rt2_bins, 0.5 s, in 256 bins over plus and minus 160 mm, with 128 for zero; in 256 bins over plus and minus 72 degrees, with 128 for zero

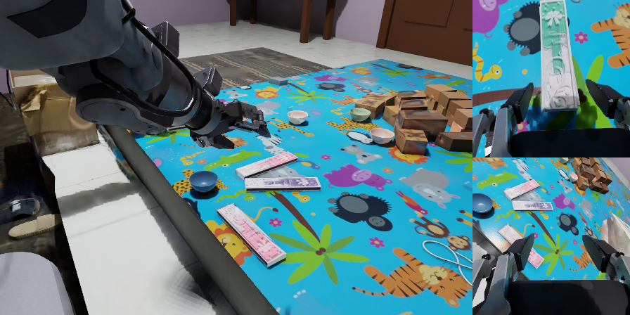R 448 -257 268, 76 21 -61, 56 -70 45, 72. L 574 426 56, 56 -13 -82, -22 -98 0, 73. Camera 149 -686 530, 47 73 -49, 84 -54 0

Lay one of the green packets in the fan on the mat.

0 128 128 128 128 128 128 70 128 128 126 128 128 128 243
